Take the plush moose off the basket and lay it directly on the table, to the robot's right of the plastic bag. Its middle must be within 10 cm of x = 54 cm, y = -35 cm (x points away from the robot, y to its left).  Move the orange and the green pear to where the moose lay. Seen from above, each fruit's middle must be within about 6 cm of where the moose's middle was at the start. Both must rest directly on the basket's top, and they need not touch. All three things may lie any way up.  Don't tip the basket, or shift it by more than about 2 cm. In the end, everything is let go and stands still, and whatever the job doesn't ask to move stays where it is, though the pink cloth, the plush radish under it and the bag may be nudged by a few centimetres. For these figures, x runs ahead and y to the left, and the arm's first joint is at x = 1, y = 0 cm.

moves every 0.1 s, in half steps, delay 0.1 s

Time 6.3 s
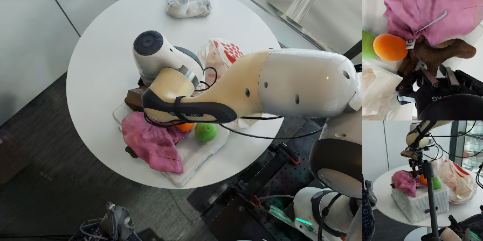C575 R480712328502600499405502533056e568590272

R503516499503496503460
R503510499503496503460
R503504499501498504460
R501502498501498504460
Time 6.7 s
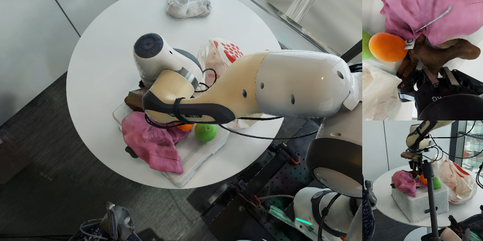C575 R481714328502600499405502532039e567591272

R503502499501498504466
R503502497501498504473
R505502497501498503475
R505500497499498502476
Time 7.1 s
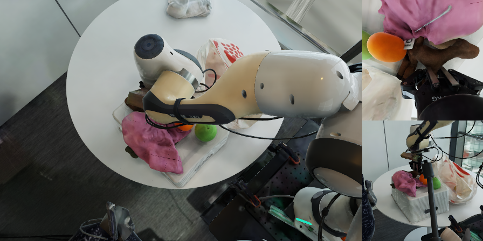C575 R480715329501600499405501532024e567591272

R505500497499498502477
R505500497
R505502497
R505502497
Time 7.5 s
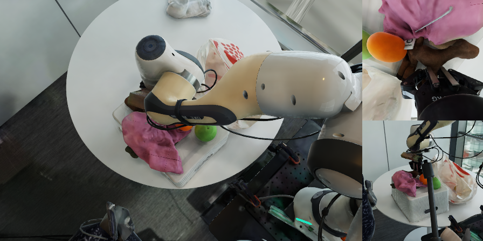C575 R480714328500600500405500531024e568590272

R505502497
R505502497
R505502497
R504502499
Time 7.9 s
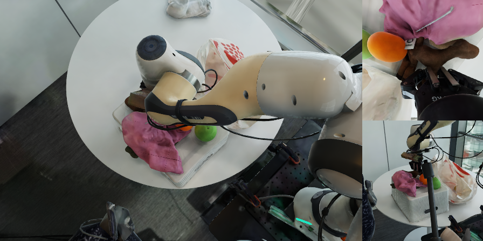C575 R480714328499600500405499531024e568590271

R503502499
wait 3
R492488506
R483476515
R462470534
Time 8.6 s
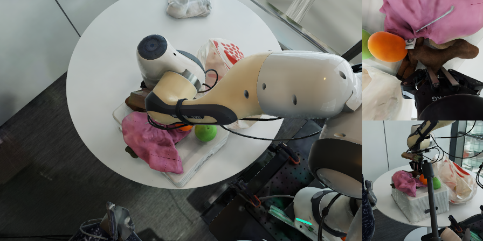C575 R481714328500600500405500531024e568590272

R441464555
R432466556
R418458566499504502490
R411450570500508500490
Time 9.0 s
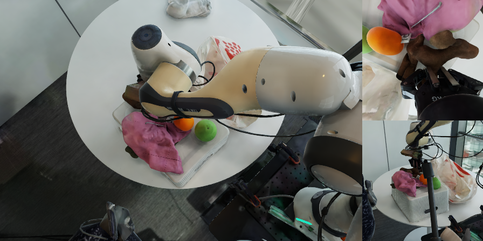C575 R478711333500600499405501531024e567592273

R416412561502522501490
R425380550502536501490
R438354531502546501490
R446340519502552501490
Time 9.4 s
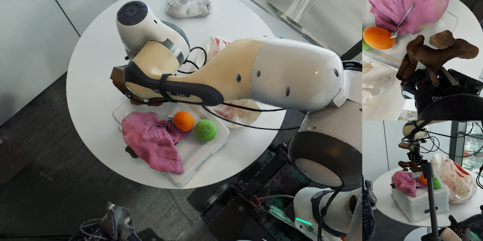C575 R472702340501600498407501538024e564597275

R453342510504552501490
R460348506504550501490
R468376502504542499490
R472402502503534499490
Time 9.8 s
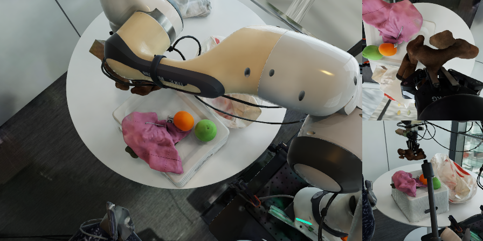C575 R467679343500600498420501560024e563596273

R477438501503524499490
R479464502502516501490
R479480502502510501490
R479488502502508501490
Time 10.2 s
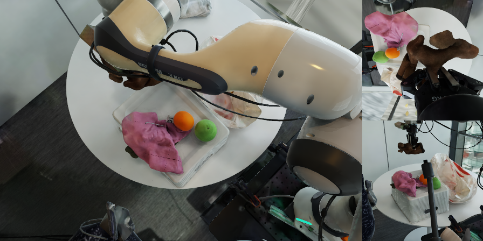C575 R466671343500600498426501568024e563596273

R479488500503506499490
R479486500504506501490
R479484502504504501490
R482484505
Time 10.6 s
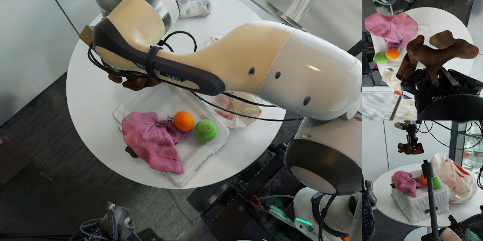C575 R466671342501600498427502569024e562597273

R487484507
R494488506
R500494506
hold
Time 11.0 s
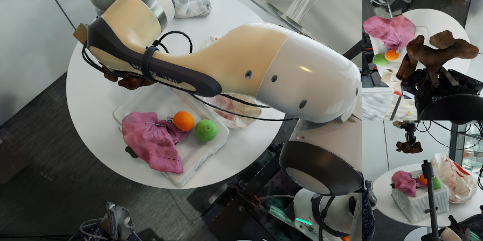C575 R463669343500600500428500570024e561598273

hold
R503502499
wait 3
R520494504500502500490
R536490511500504500490
R562484522500510500490
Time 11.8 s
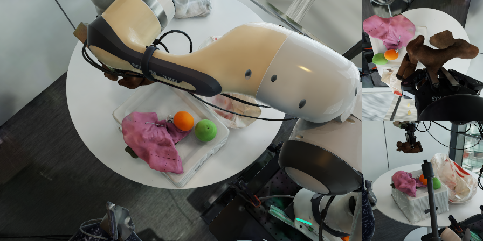C575 R463669343500600500428500570024e560599273

R586480527500512500490
R595476526499514502490
R600480523499514504490
R601488517499514504490
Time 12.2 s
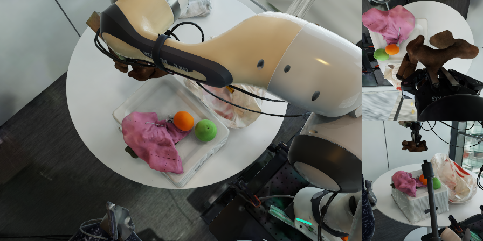C575 R473667350501600500433501574024e565595273

R604494516499512504490
R582498507499508504490
R582500507501508504490
R586502508501508504490
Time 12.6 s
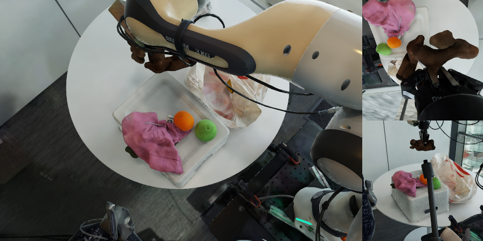C575 R486666355502600500438501579024e571588272

R594502513501510504490
R579500508501508504490
R580498511500508506490
R584500512500508506490
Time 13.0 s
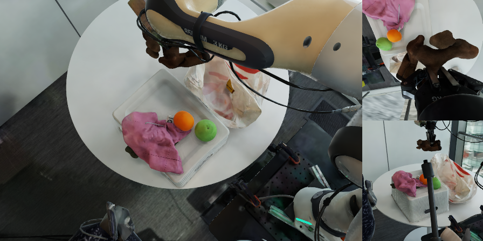C575 R496667358502600500443502582024e576584271

R592500514501510504490
R577500510501506504490
R579500510500506506490
R579500510500508506490
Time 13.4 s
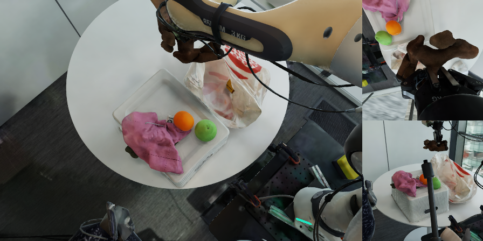C575 R509668363502600499448502586024e581581271

R589500516502510507490
R572500510503506505490
R576500512503506505490
R578500512503508505490
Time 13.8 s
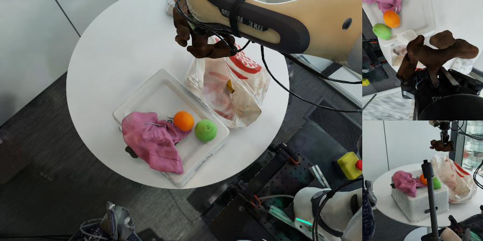C575 R520668367502600499453502588024e585579270

R585500516502508507490
R572500512502506507490
R574498513502506507490
R577500514503508505490
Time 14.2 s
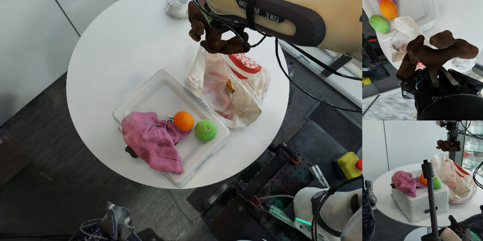C575 R531669371502600499458502591024e588577270

R585500516503510505490
R568500511503506505490
R571500514502506507490
R573500515502508507490
